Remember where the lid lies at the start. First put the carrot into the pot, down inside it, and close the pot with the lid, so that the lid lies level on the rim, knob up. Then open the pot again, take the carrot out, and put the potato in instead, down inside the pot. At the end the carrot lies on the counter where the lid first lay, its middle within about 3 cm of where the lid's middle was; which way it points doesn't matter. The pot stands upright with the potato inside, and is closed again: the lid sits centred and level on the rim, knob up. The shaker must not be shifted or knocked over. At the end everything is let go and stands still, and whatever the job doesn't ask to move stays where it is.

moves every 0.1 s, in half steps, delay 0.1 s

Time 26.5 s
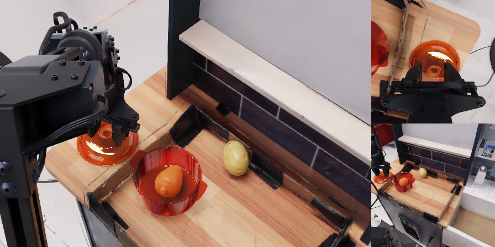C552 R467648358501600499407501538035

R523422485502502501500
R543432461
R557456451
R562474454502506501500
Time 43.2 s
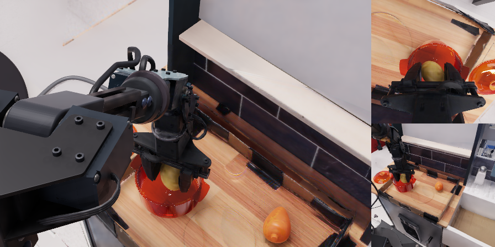C552 R489646339502600500407501538033

R499512498
R499514498
R498514499
R498508501500500500514
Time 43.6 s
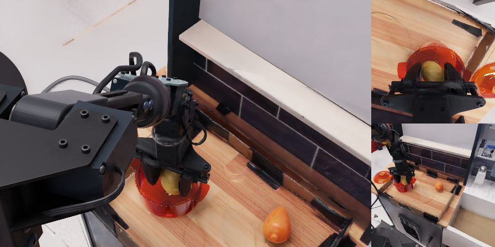C552 R489648338502600500407501538033

R500504500500500500507
hold
hold
hold
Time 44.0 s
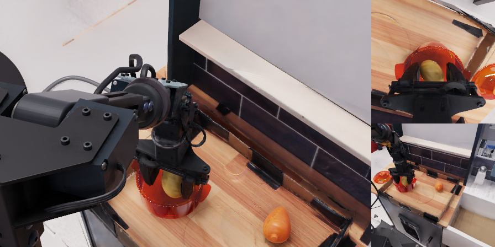C552 R489648339502600501407501538040

hold
R501488504
R503472512504500499500
R504452507
R507436502501500498500
R485444521
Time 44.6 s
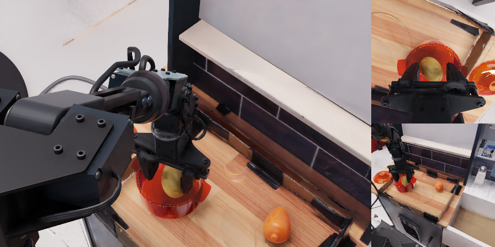C552 R488642339501600500407501538040

R461460538499500498500
R462476534
R460486536
R454496542
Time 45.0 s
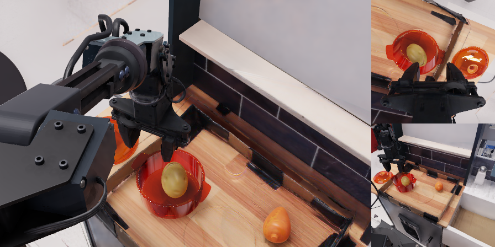C552 R482636345501600502408500540040

R455496540
R458502535498494499500
R462506536
R463508531
